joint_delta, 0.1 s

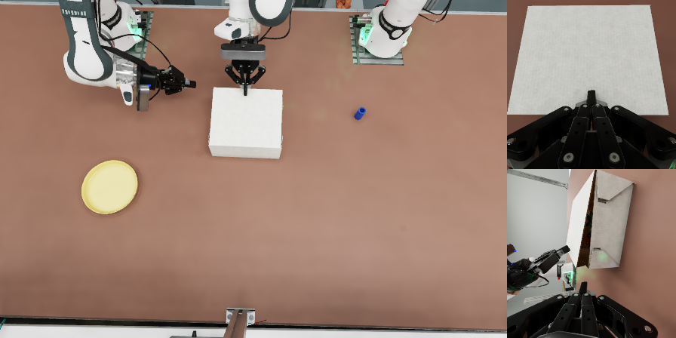R joints 92 21 -68 -158 106 97 -72, 277 -186 126, -11 92 -38, 5 -37 -93, 1. L joints -81 19 15 -123 43 145 -102, 308 -7 136, 51 0 -86, -2 -100 -1, 1. Camera 838 29 927, -32 -1 -95, -2 100 0

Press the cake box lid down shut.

R500500500500500500500499 L494533509511528526465501
